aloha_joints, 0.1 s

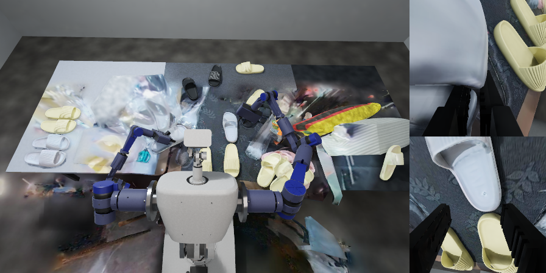R joints 21 61 39 -64 75 94 46, 609 -292 176, 0 31 -95, -34 -89 -29, 36. L joints 9 76 -61 -88 -70 82 6, 480 186 117, 5 -76 -65, -68 -50 54, 6. Camera -183 -27 1412, 48 0 -88, 1 -100 1
[0.157, 1.319, -1.066, -1.540, -1.213, 1.423, 0.105, 0.07, 0.360, 1.062, 0.674, -1.123, 1.315, 1.638, 0.805, 0.43]

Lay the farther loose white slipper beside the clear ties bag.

[0.160, 1.331, -1.060, -1.546, -1.184, 1.405, 0.074, 0.00, 0.360, 1.062, 0.674, -1.123, 1.315, 1.638, 0.805, 0.44]
